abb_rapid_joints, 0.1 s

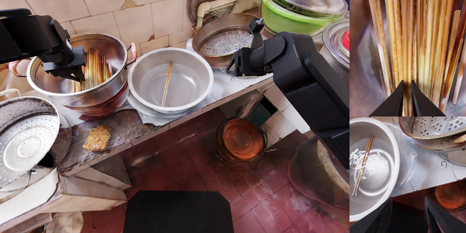R joints -34 31 36 -106 -48 -31 76, 597 -165 167, 48 30 -82, 23 -95 -21, 49. L joints 77 -53 -94 95 103 58 -56, 579 337 143, 13 4 -99, 29 -96 0, 11. Torso joints 60. Base. Camera 217 26 520, 50 0 -86, 1 -100 0
T_ROB_R: MoveAbsJ [-33.9,31.4,36.1,-105.9,-48.2,-31.3,76.4], vmax, fine, tool0;
T_ROB_R: g_MoveTo 49.0;
T_ROB_L: MoveAbsJ [76.9,-53.1,-94.0,95.3,102.9,57.9,-56.1], vmax, fine, tool0;
T_ROB_L: g_MoveTo 11.0;
Set_torso [60.0];
Set_base [0.0,0.0,0.0];

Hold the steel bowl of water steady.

T_ROB_R: g_MoveTo 49.8;
T_ROB_L: MoveAbsJ [76.9,-53.1,-94.0,95.3,102.9,58.0,-56.1], vmax, fine, tool0;
T_ROB_L: g_MoveTo 2.6;
